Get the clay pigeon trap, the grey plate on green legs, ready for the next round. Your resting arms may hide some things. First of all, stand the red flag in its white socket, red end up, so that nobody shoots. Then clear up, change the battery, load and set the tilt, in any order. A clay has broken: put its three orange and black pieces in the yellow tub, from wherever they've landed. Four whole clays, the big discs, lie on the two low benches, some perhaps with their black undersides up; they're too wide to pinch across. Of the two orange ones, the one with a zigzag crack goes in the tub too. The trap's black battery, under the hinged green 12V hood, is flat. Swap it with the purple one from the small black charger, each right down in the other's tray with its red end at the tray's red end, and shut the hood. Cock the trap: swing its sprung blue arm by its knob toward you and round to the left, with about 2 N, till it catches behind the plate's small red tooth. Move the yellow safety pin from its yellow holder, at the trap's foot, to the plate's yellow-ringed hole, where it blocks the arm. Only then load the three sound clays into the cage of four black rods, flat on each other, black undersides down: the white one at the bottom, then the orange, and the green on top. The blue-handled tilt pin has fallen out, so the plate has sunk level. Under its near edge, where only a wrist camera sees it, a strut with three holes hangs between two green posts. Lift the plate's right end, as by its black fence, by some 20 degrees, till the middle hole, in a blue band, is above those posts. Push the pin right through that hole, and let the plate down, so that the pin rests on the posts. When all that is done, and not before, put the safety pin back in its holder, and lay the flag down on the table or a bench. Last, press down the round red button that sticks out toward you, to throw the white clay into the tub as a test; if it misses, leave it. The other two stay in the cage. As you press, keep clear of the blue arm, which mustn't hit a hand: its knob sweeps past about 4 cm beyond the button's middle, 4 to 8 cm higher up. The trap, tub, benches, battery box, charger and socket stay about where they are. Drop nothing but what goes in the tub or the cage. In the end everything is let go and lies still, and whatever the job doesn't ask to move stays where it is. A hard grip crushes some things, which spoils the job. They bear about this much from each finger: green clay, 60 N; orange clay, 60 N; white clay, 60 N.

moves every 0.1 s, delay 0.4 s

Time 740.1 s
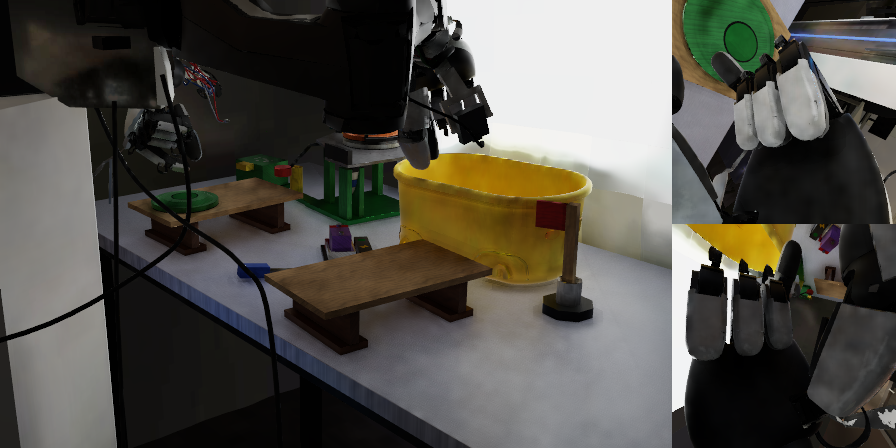C518 R524557499468594513462501407039 L431580585524595520472527408024

L485503497500495505500
L487502497499496505500
L491502497499497504500
L492502497499497503500
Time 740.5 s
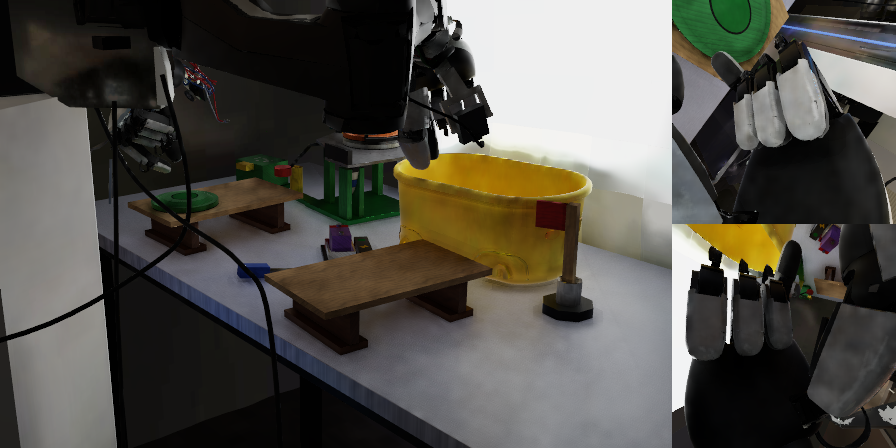C518 R524557499468594513462501407039 L423580584513597520478523405024

L492502497499497503500
L491502497500497503500
L493501497500497502500
L495501497
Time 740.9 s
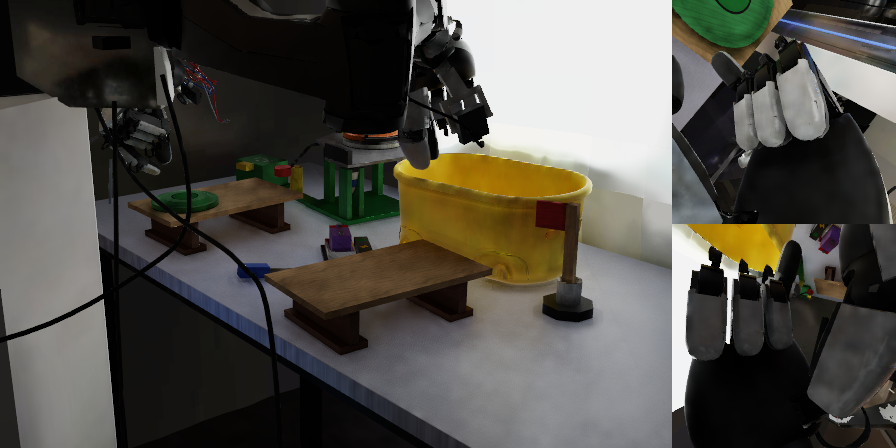C518 R524557499468594513462501407039 L420581584507598521481522404024

L498500499
hold
hold
L497503486492500502518
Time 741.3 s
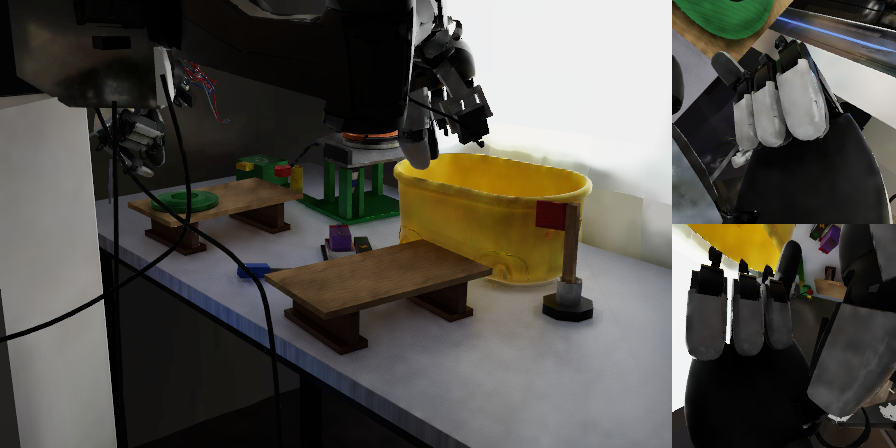C518 R524557499468594513462501407039 L417582583504598521483521404024

L496505473484500503518
L497512470483500502515
L498517476486500501509
L499521486492500500507
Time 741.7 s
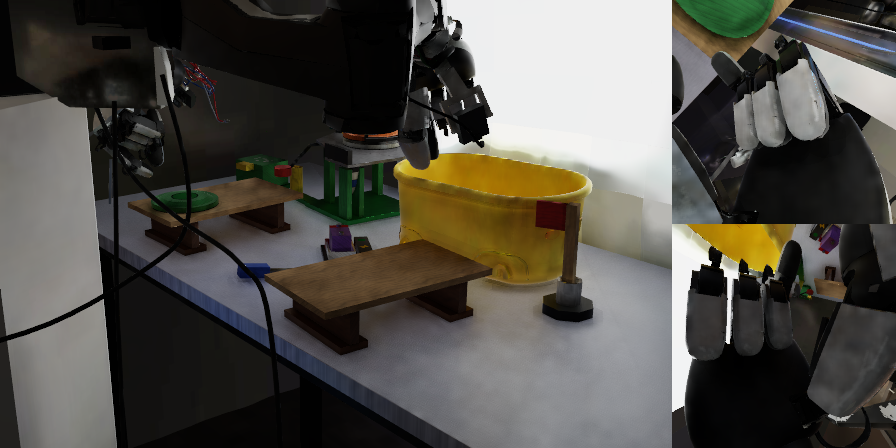C518 R524557499468594513462501407039 L417582583503598520484520403026

L499523493496500500505
L500515497498500500505
L500507499
L508501498
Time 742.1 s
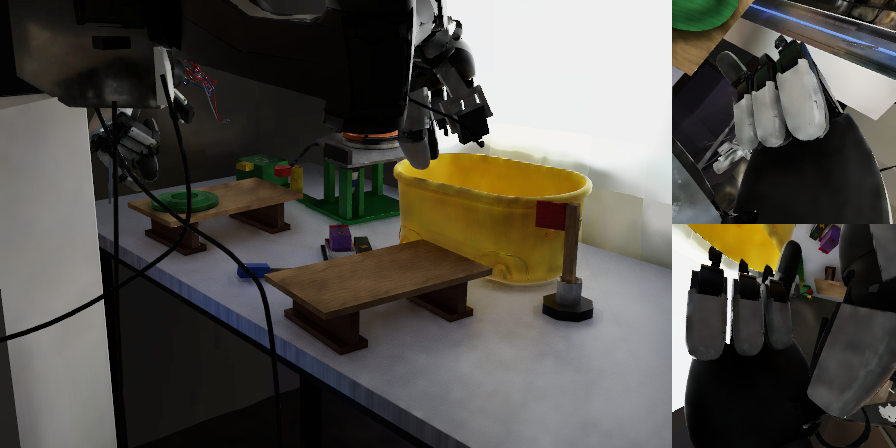C518 R524557499468594513462501407039 L416586574500600502484502401037

L517500497
L524499496
L525499497
L525499496
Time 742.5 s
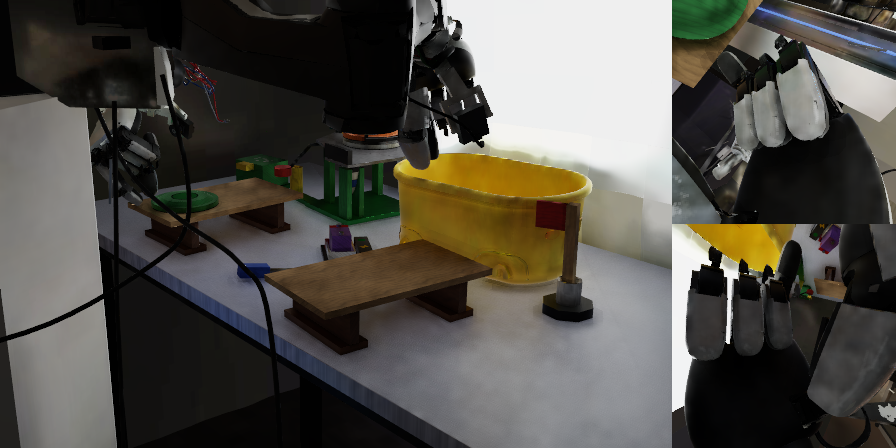C518 R524557499468594513462501407039 L416591572499600499484499401038

L525499496
L526499496
L526499497
L526499497
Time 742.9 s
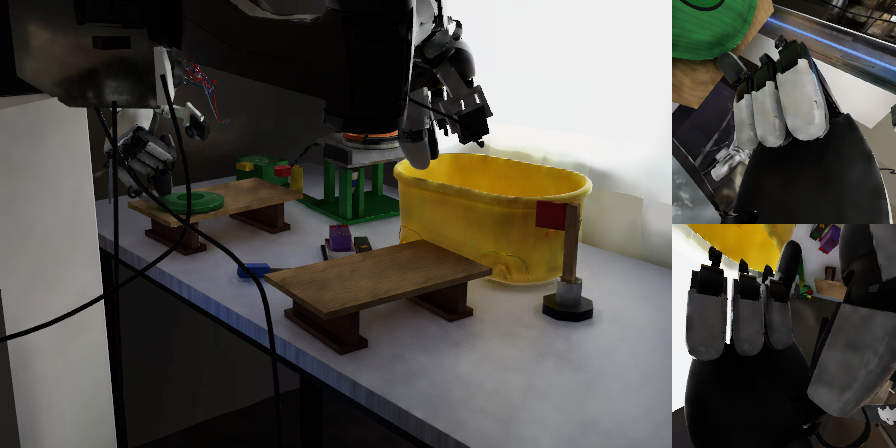C518 R524557499468594513462501407039 L424591571497600499484498401038

L526500497
L516500497
L508501498
L500485500
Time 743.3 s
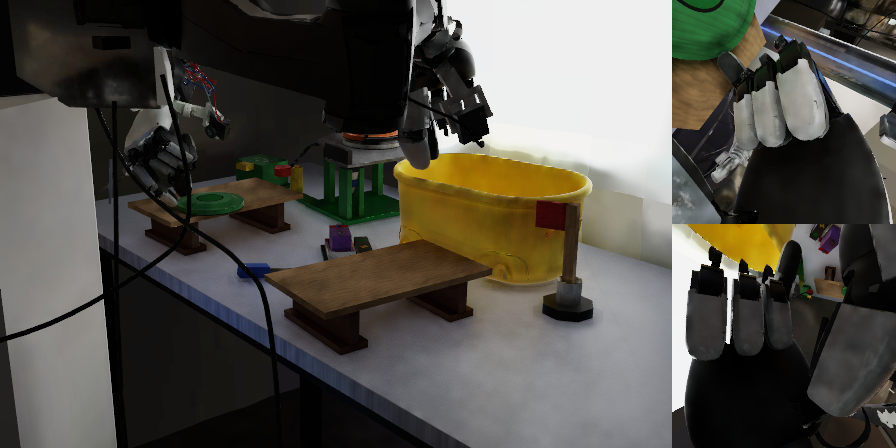C518 R524557499468594513462501407039 L432591570498600499484499401038

L497469501
L500467494505495498500
L504475487510489496500
L508486480513485496500
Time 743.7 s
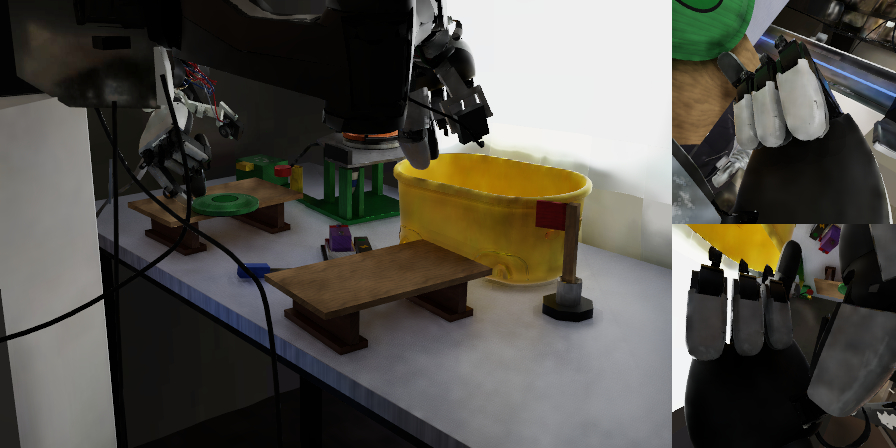C518 R524557499468594513462501407039 L437590569499600499484499401038

L509493478513484496500
L510498479514484496500
L510501479513484497500
L511501480512484497500
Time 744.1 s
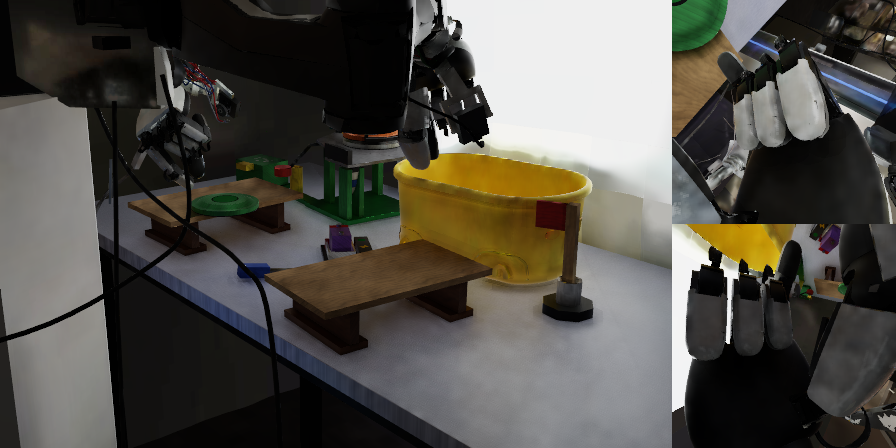C518 R524557499468594513462501407039 L438581565502600506493506400038

L511501481512484497500
L512499482512484497500
L512498483511484497500
L513496486510484497500
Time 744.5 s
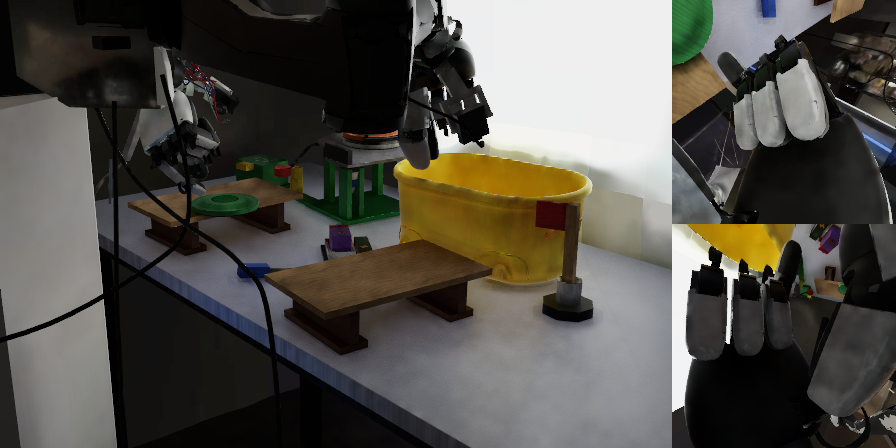C518 R524557499468594513462501407039 L442582557504597524515523404038

L512496489510483498500
L514495494510483499500
L515496497509484500500
L522500503509488502500
